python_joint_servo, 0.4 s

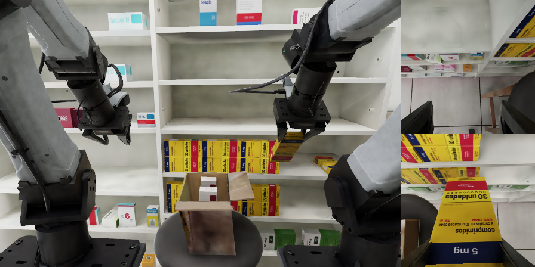R joints 8 57 41 -40 4 7, 261 -183 229, 56 1 -83, 0 -100 -2, 49. L joints 13 62 37 -29 9 10, 284 247 211, 60 -2 -80, -1 -100 1, 56. Camera -278 -8 368, 97 6 -24, 6 -100 -1
right.servo_j([0.141, 0.998, 0.711, -0.700, 0.066, 0.130])
right.gripper.move(0.049)
left.servo_j([0.219, 1.083, 0.652, -0.512, 0.151, 0.179])
left.gripper.move(0.056)

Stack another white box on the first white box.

right.servo_j([-0.478, 1.005, 0.182, 0.269, -0.464, -0.296])
right.gripper.move(0.047)
left.servo_j([-0.391, 1.408, 1.061, -1.013, -0.119, -0.450])
